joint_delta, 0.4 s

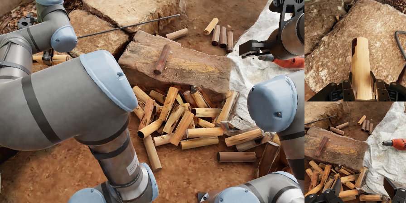R joints -73 -54 -111 -78 82 16, 377 -271 422, 47 0 -88, -1 -100 -1, 87. L joints -63 -105 -100 -56 109 -62, 560 440 183, -1 36 -93, 100 0 -1, 37. Camera -35 36 903, 48 -1 -88, -1 -100 1

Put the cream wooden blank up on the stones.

L503474507520499504463
